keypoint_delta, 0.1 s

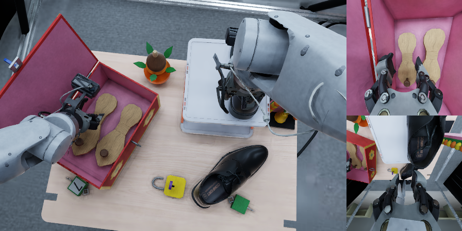R 145 632 202, -1 100 1, 99 1 -13, 33. L -245 827 218, 16 86 49, 88 10 -47, 53. Camera 943, 0 97 24, 100 0 0

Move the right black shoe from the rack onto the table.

R506495520497500494506499499 L500500500504500498496500502
